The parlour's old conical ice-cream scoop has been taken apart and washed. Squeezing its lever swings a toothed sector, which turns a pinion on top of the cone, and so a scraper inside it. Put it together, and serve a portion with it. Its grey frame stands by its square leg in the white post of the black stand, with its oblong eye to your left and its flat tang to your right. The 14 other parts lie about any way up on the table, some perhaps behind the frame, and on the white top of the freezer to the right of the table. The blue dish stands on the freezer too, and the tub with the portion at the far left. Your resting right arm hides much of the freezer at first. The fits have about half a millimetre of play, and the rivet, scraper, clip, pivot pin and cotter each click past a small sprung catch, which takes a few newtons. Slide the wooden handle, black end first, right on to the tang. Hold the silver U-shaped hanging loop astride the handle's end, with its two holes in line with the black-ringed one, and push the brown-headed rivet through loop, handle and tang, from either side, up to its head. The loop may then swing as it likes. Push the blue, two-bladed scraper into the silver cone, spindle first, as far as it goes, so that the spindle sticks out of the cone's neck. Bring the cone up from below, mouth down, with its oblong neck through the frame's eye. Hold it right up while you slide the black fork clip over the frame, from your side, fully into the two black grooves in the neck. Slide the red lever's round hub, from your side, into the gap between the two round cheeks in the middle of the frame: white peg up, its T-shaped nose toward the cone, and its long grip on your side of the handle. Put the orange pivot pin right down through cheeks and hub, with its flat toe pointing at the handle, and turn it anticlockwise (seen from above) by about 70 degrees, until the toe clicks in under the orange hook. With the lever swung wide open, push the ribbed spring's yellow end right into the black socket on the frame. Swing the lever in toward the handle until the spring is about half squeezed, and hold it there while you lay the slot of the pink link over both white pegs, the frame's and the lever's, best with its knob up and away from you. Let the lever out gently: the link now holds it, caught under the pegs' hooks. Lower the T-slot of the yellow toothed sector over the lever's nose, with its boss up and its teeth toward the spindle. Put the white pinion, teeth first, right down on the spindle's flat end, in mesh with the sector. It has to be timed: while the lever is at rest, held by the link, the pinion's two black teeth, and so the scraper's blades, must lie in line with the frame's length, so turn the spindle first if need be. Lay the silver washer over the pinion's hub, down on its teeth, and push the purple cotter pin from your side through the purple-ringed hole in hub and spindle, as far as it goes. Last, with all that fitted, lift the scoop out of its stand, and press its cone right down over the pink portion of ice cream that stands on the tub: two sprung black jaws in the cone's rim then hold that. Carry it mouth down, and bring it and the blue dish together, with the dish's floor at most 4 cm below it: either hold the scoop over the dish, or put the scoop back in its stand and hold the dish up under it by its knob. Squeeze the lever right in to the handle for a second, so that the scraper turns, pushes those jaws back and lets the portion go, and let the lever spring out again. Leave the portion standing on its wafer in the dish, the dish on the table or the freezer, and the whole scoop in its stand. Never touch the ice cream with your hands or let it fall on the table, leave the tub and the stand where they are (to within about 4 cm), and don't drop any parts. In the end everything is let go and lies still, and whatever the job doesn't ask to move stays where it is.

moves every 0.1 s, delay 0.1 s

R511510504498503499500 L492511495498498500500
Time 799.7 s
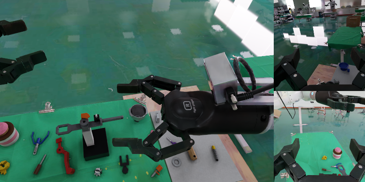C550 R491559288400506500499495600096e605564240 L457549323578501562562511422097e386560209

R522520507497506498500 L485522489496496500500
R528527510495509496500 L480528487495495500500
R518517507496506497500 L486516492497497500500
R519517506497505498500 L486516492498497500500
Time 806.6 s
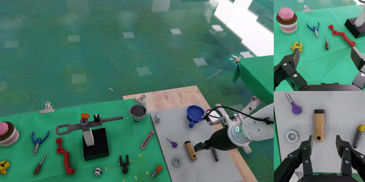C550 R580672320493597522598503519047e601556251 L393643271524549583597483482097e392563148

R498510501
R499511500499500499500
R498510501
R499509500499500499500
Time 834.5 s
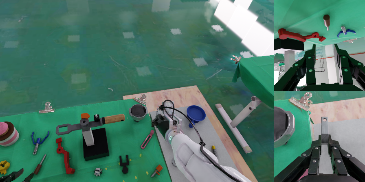C550 R540678363495566575600501506013e571588243 L413671293518562576405492529036e388571173

L491511500498494497500
L497511504499497498500
L501509506499498498500
L501508504
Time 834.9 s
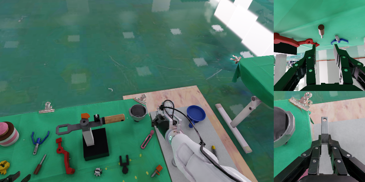C550 R540678363495566575600501506013e571588243 L410675293515564575403497522036e389573174

L502507503499499499500
L501507503499499499500
L501507504500498499500
L500507503
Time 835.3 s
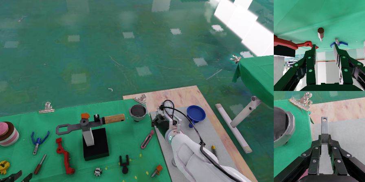C550 R540678363495566575600501506013e571588243 L409678294514565575402498520036e390574176

L502504502
hold
L502499501
L502499501
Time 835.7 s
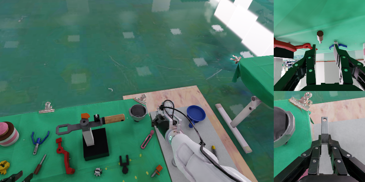C550 R540678363495566575600501506013e571588243 L409680294514565575402499519036e391576177

L502499501
hold
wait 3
L504507507499500499500
L508515514
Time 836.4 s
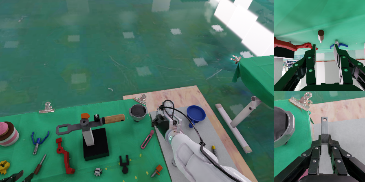C550 R540678363495566575600501506013e571588243 L410680295514565575402499519036e392577178

L509518516
L508519513500499499500
L505515510
L504511508
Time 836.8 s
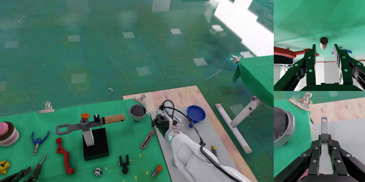C550 R540678363495566575600501506013e571588243 L412687301514565575402500519036e396581184

L500505505500500500470
L500502501500500500470
L500500499500500500480
L500501499500500500492
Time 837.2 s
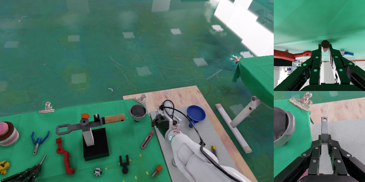C550 R540678363495566575600501506013e571588243 L413688303514565575402500518014e398583186

L499501499500500500492
L499501499500500500492
L499493499
L500485499
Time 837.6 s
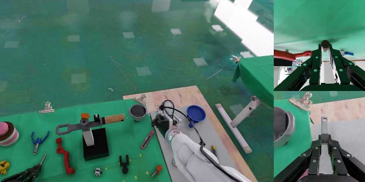C550 R540678363495566575600501506013e571588243 L413688303514565575402500518014e398583186

L499477499
L497473499
L497483499
L497494500
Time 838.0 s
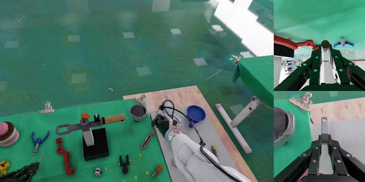C550 R540678363495566575600501506013e571588243 L413679303514564575402500519014e392577184

L499501499
hold
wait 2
R498497504502495497490 L503489508
R497493507504491494490 L508478517499499498490
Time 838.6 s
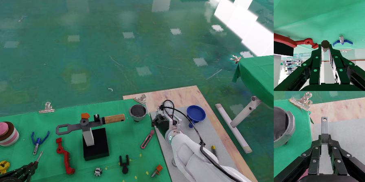C550 R540678363494565575600500508013e571588243 L413678303514565575402500518015e391575185

R497490509505490493490 L511470524
R497489510505490493490 L509472523500500498490
R496489510505490492490 L509474522500500497490
R497489510505490492490 L508474522500499497490
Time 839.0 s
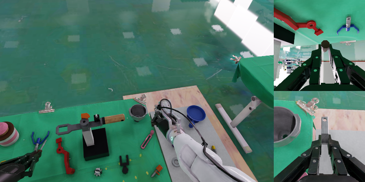C550 R538675366490562578598491519013e573587243 L417669310516565575402503518015e386569192

R495489509505490493490 L509473523500500497490
R496489509505490493490 L510473524500500497490
R496489508505490493490 L509474524500500497490
R496489507505490493490 L512475523499501496490
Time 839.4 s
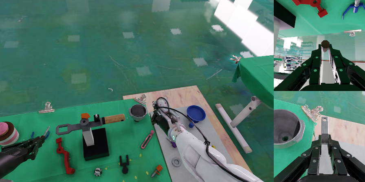C550 R536671369484557580592478534013e575585244 L421657321518564575402508517015e383560202

R495489507505490493490 L514475524499501497490
R495489507505490493490 L514474526500500497490
R494489506505490492490 L519478523499501497490
R494489505505490492490 L521479522
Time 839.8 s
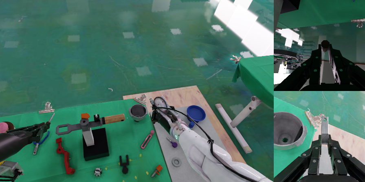C550 R534667371478554581583467544013e578584245 L426647330522564574402513518015e383551213

R493489504505490493490 L522479523499501498490
R494489504505491493490 L527483519497501498490
R494489503506491493490 L530485517496501499490
R493489503506490493490 L532485516496501499490
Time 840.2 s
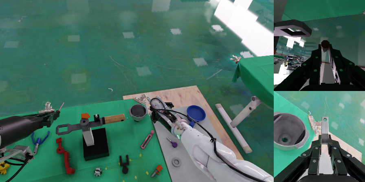C550 R531663372472551582572455552013e579583245 L436639338524566571403516518015e387542225

R494492501505490493490 L532487512496501499490
R494491500505490493490 L533487509495501500490
R494490501505491494490 L534488508494501501490
R494491500505491494490 L536487507494500501490
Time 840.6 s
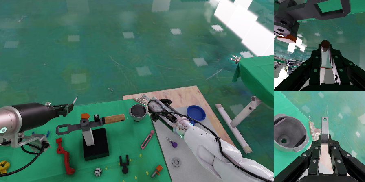C550 R528659373466548581559444558013e580583244 L449634343525570566403518518015e395533236

R494491499506491493490 L536489504494500502490
R494491498506491493490 L536490502494501502490
R494492497505491494490 L535491500494501502490
R494491497505490493490 L536492498492500502490
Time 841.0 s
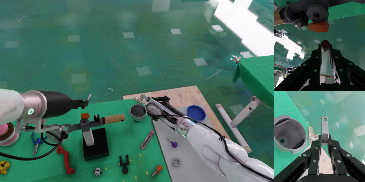C550 R524655372459545580545434560013e581583244 L463629344524576560403517517015e407525246

R495490497506490493490 L538493497492501503490
R493487497507489492490 L526494500496500501490e522500510
R491486494508487492490 L510499499e505507503
R491486492509486491490 L497502500
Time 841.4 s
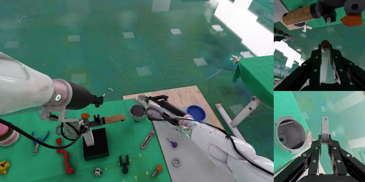C550 R521652370452543576527424560013e583582244 L474627344522582553403516516015e418521252

R492484493509487491490
R492485491509486491490
R493484490510486491490
R494484489510486491490
